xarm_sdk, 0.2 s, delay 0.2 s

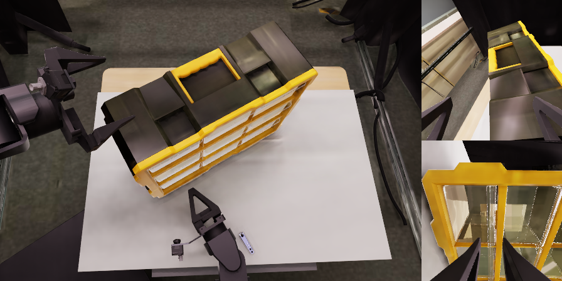R 458 52 100, 8 100 1, -1 0 100, 27. L 426 223 375, 94 1 -35, -11 -94 -31, 99. Camera 412 -41 776, 22 25 -94, 82 -58 4
right.set_servo_cartesian([457.6, 51.6, 100.3, 89.7, 0.5, 175.3])
right.set_gripper_position(227)
left.set_servo_cartesian([426.4, 222.9, 374.9, -138.5, -62.1, -44.4])
left.set_gripper_position(844)

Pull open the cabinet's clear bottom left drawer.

right.set_servo_cartesian([458.5, 85.6, 99.8, 90.0, 0.4, 175.3])
right.set_gripper_position(235)
